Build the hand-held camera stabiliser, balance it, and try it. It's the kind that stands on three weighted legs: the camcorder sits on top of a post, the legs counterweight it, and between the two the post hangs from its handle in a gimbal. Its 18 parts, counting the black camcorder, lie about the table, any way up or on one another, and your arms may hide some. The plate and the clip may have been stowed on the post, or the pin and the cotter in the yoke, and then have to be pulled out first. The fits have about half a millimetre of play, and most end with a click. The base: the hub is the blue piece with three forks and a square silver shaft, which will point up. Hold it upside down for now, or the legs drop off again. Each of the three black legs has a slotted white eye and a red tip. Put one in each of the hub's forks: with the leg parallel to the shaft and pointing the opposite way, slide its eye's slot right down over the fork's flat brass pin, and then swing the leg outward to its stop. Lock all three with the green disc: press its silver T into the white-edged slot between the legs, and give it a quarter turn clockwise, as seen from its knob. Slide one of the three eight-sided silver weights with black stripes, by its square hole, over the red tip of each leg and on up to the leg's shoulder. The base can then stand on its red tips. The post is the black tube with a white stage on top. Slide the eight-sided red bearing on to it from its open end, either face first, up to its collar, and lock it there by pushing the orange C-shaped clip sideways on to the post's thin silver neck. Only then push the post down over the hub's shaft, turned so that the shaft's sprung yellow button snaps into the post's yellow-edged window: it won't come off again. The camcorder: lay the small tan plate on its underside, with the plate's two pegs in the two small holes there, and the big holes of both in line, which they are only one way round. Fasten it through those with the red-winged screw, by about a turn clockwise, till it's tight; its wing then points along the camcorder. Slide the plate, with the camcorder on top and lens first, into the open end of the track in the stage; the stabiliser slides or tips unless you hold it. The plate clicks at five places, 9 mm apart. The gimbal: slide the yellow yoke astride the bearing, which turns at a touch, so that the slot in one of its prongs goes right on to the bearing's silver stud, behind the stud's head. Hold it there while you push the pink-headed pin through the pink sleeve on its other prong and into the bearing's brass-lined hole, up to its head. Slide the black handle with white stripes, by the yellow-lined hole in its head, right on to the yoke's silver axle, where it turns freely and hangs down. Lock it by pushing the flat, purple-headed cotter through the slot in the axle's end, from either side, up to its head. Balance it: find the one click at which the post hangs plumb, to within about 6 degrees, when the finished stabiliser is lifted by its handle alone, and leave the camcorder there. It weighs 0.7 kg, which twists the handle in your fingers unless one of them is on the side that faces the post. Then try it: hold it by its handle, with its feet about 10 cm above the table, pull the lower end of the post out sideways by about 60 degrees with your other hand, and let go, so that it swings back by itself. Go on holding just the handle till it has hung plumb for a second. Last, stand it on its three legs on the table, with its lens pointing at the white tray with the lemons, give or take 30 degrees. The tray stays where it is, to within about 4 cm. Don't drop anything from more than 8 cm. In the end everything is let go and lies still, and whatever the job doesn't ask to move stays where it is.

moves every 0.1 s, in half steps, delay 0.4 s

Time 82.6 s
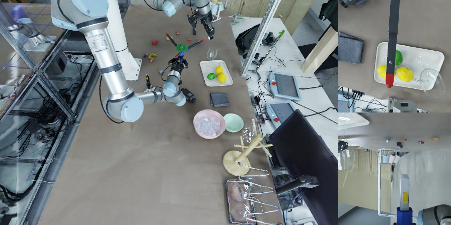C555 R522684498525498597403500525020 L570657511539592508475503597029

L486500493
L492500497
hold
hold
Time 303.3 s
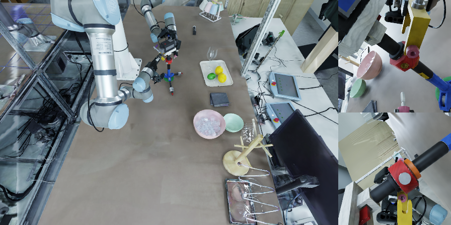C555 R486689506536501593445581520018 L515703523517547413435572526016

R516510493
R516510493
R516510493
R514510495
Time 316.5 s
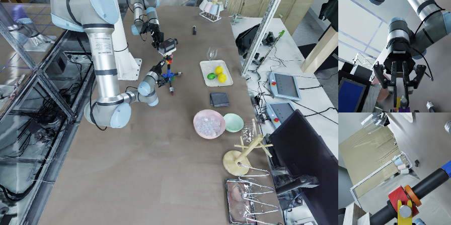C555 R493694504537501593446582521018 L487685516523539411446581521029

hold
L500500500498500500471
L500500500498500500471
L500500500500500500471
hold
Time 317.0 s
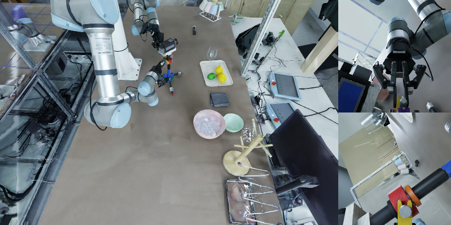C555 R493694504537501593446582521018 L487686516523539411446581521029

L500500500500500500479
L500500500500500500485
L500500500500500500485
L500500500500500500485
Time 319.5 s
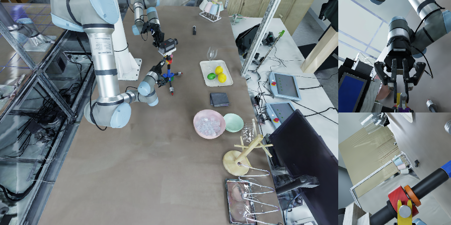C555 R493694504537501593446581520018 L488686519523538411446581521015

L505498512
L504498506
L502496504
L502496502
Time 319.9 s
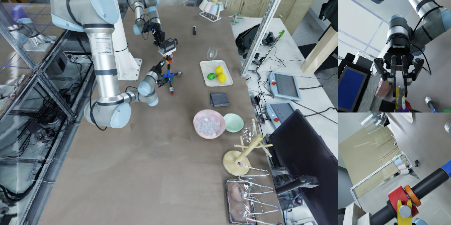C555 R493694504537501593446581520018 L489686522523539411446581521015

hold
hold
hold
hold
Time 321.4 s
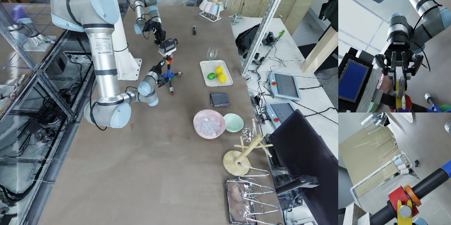C555 R493694504537501593446581521018 L491687527523539411444581520015

L503602676505472548490
L501604678505470550490
L502604680505470550490
L502608682507470552490
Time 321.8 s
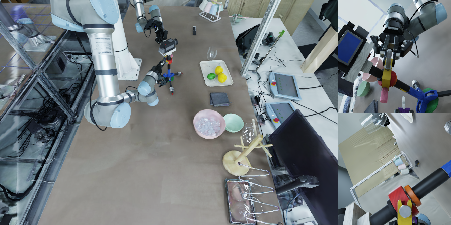C555 R493694504537501593446581521018 L492696544525544414432571516015

L502608682507470552490
L502608684507470552490
L502608684507470550490
L504608684505472550490
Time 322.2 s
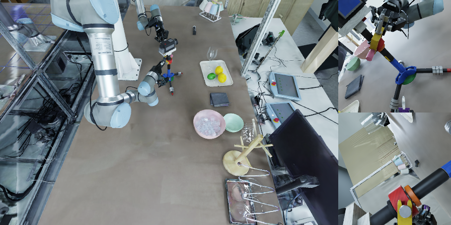C555 R493694504537501593446581521018 L492708565525551418417555508015

L504608684505472550490
L502608684505472550490
L501602678505472548490
L501598670507472546490
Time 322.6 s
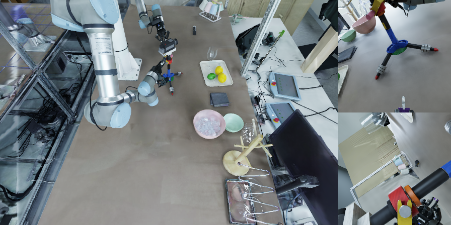C555 R493694504537501593446581521018 L493721587524558422407536499015

L501590646507476540490
L500584626504480534490
L500576588504486524490
L500570558503492516490
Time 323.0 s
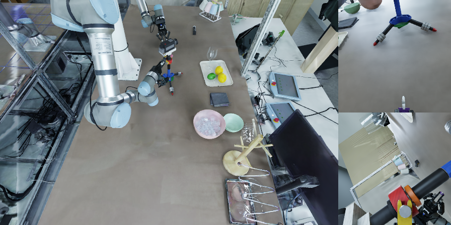C555 R493694504537501593446581521018 L493732606520563425402519489015

L500556534503494508490
L501544516
L501530508
L500520502
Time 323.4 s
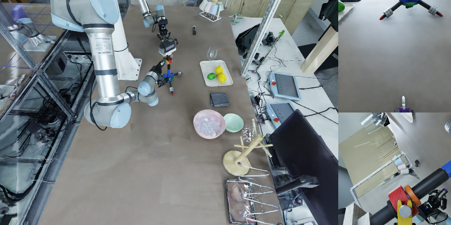C555 R493694504537501593446581521018 L493743623517568428402504481015

L500512500
L500508500
L498506498
L498504498
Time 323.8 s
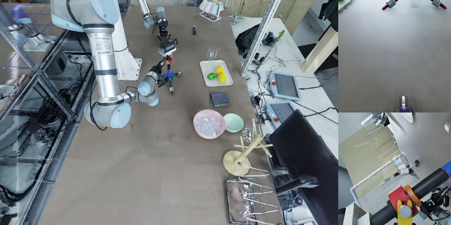C555 R493694504537501593446581521018 L493747624517568429402502479015

hold
hold
L500500500500500502514
L500500500500500502514
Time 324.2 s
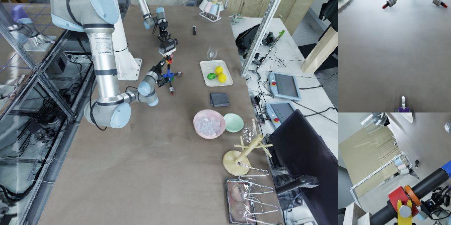C555 R493694504537501593446581521018 L493748625517568429402502479015

L500500502500500500514
L502500502500500500514
L502500502500500500514
hold
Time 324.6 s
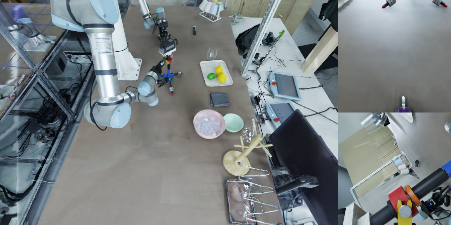C555 R493694504537501593446581521018 L493749624517568429402502479015

hold
hold
hold
hold
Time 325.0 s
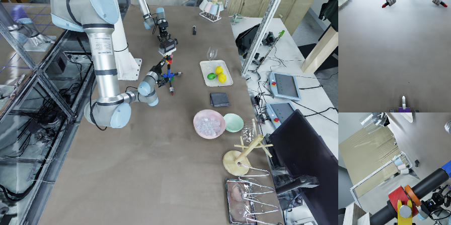C555 R493694504537501593446581521018 L493749625516569429402502479029

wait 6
L497484516
L492470531
L499454554504502500513
L507442574508502499513
L536444588520506501513
L562448598532506502513
R500502500497500490490 L597460606546510503508
R498506502493500480490 L625468612556510504500
R496508502490500473490 L648474617565512506500
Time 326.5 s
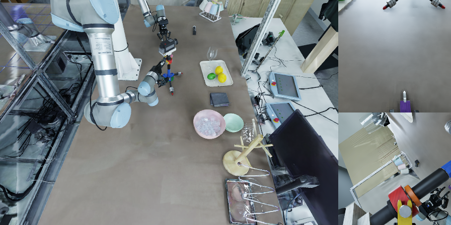C555 R493694504537501593446581521018 L493743631516570430402502480034

R496510502488500467490 L660476618569512506500
R494510500488500465490 L666474620569514508500
R494510500488500463490 L668472621571514507500
R496508500490500471490 L666468626571514507500
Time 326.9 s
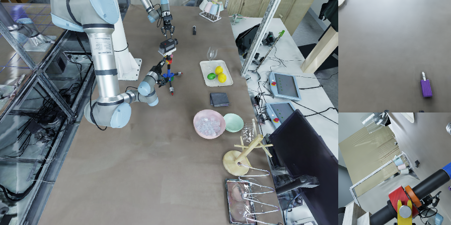C555 R493694504537501593449584519018 L504740642513581443401505484042

R496506500495500480490 L665466628571514507500
R498502500497500488490 L663464630571514507500
R498502500500500494490 L663464630571514507500
L661464630571512507500
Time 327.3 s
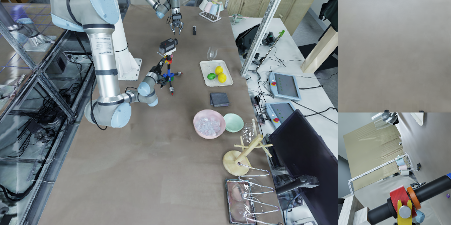C555 R492696504537501593463592514018 L526738658508596472401507492042

L657466630571512507500
L642466617565512508500
L627468606559510506500
L591474576540508505500
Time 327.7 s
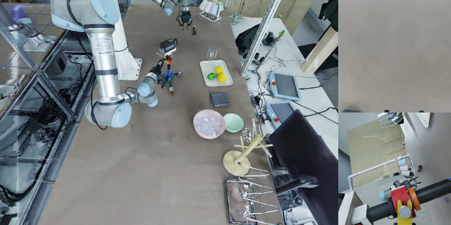C555 R492696504537500593467594513018 L544734671506600497400506499042

L559482550526506504500
L532488528514502503500
L517494515508502501500
L508496507
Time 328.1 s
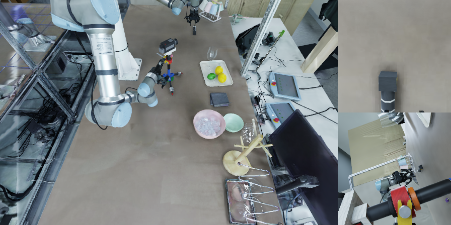C555 R492696504537500593468594513018 L563731687503596527400502505042

L504498506
L502498504
hold
hold
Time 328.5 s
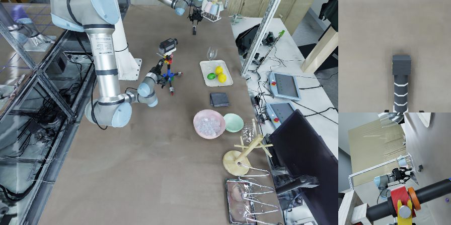C555 R492696504537500593468594513018 L567729690503594533400500507042

hold
hold
L498528502
L498556506
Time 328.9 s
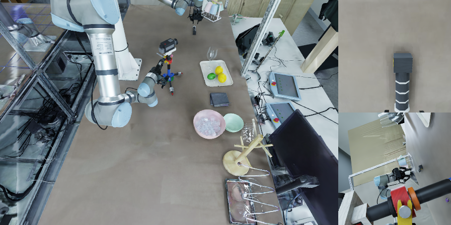C555 R492696504537500593468594513018 L568729691503594533400501507042

L497580510
L497596512498498502500
L497590514
L499582514
L499572514
L499564516
L499548510
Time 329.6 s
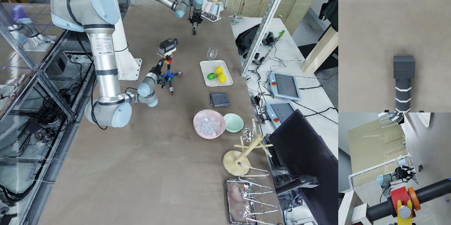C555 R492696504537500593468594513018 L568738692503594533400500507042

L498532506
L498520502
L498510500
L498506498
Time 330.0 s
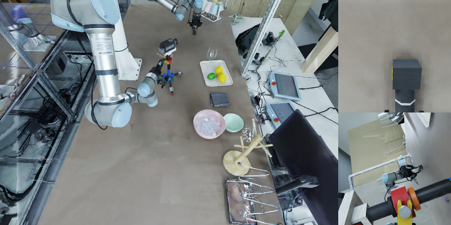C555 R492696504537500593468594513018 L568747694502595533400500506042

L500504498
hold
hold
hold
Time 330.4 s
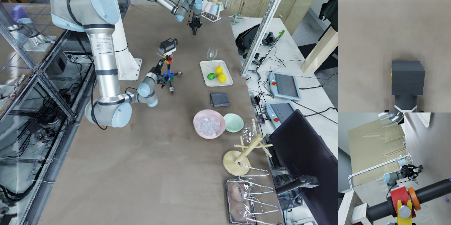C555 R492696504537500593468594513018 L568749695502595532400500506042

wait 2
L500498500500500500460
L500498500500500500460
L500498500500500500460
hold
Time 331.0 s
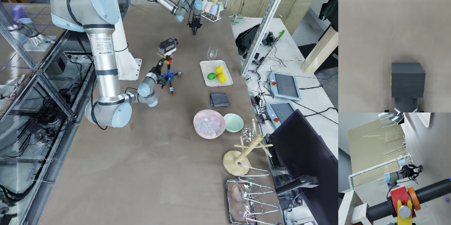C555 R492696504537500593468594513018 L568749695502595532400500506042

L500498500500500498466
L500498500500500498474
L500500502500500498474
L498500502500500500474
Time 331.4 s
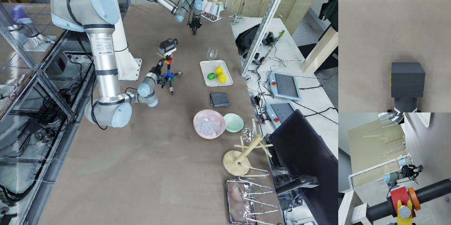C555 R492696504537500593468594513018 L568749695502595533400500506026

hold
hold
hold
hold
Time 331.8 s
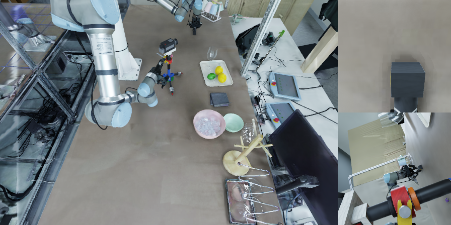C555 R492696504537500593468594513018 L568749695503595532400501506026

L500478500
L500452500
L493426490496500500490
L485406481494500502490
L463410452484500505490
L445418427479500509490
L421438393469500514490
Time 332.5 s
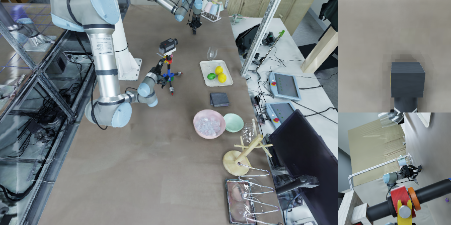C555 R492696504537500593468594513018 L567746694502595532400500506026

L405454368461500517490
L392466349457500519490
L385472335455500519490
L381472327453500519490
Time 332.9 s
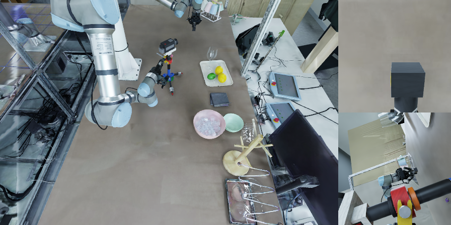C555 R492696504537500593468594513018 L563735688499597526400498507026

L380468323453500519490
L382464323453500519490
L382462323453500521490
L384460323455500521490
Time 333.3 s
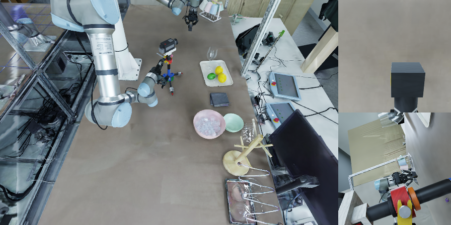C555 R492696504537500593468594513018 L550731670492599508401491507026

L384458321455500521490
L386458321457500519490
L386458321457500519490
L386458321457500519490
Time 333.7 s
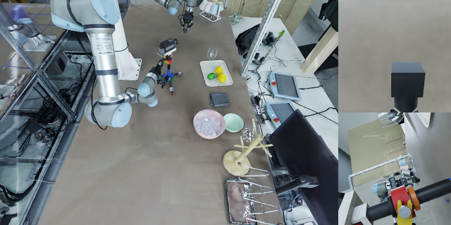C555 R492696504537500593468594513018 L536727648484598489402485510026

L388458321457500519490
L388456319457500519490
L390456319457500519490
L390458321459500519490
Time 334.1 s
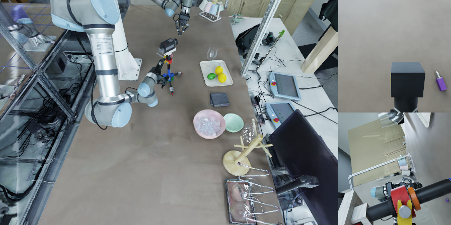C555 R492696504537500593468594513018 L522723627476593471403479513026

L392458321459500519490
L392460319459502519490
L392460319459502519490
L394460316461502519490
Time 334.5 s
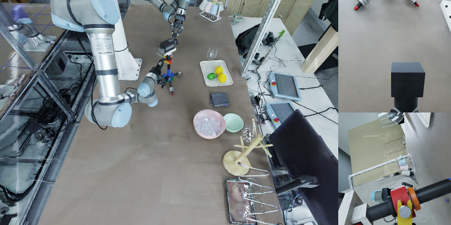C555 R492696504537500593468594513018 L509717605470584455405475517026

L396460316461500519490
L396460316461500519490
L398460316461500519490
L398460316461500519490
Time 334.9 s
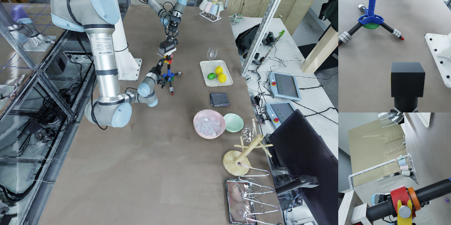C555 R492696504537500593468594513018 L497713583464573442407471522026

L398460314461500517490
L400462316463500516490
L402462318463500516490
L413466335467500514490
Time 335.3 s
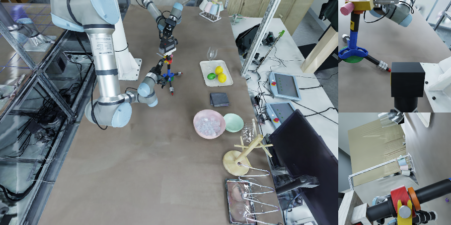C555 R492696504537500593468594513018 L484708561459560431409468527026

L422468351469500514490
L436474372475498512490
L447478389479498509490
L472488412484498507490
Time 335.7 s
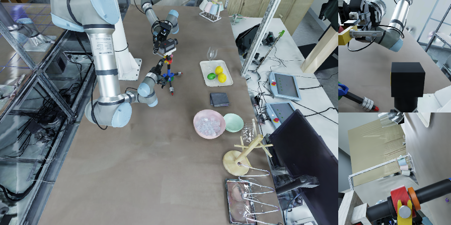C555 R492696504537500593468594513018 L473704539455545423411467532026

L496496430488500507490
L517504447492500505490
L529510460
L526510474
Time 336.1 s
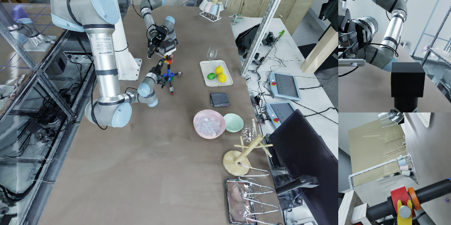C555 R492696504537500593468594513018 L465701524454535419413467535026

L521506485
L513502491
L508500495
L506500498
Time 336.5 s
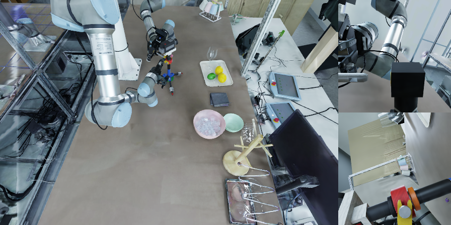C555 R492696504537500593468594513018 L467701518453532418413466536026

L504500498
hold
hold
hold
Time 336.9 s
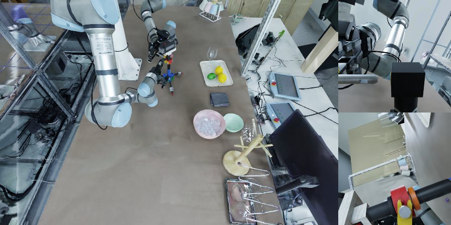C555 R492696504537500593468594513018 L468702517453532418413466537026

hold
hold
L502500500
L506502500
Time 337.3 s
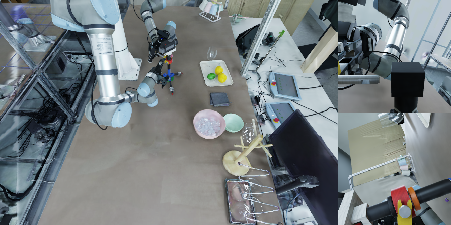C555 R492696504537500593468594513018 L469702517453532418413466536026

L510504497
L512506497
L512506497
L512506497
L510506497
L510504495
L510504495
L510504495
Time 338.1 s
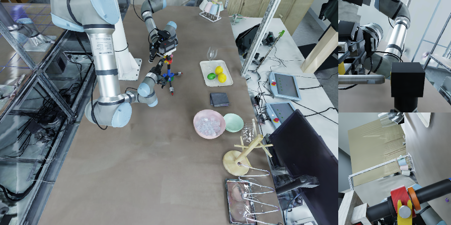C555 R492696504537500593468594513018 L470703517453531418413466536026

L514506495
L516508493
L520508493
L521510491
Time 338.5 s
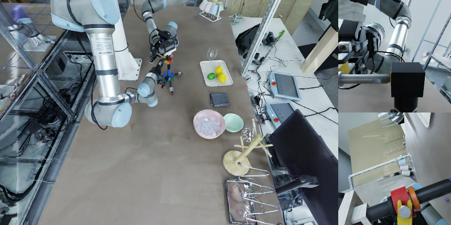C555 R492696504537500593468594513018 L471703516453531418413466536026

L523510490
L525510490
L525510490
L525510490
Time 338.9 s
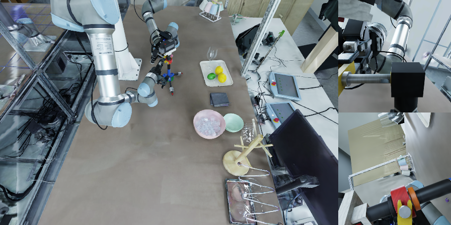C555 R492696504537500593468594513018 L473704515453531418413466536026

L525510490
L525510488
L525510488
L525510488
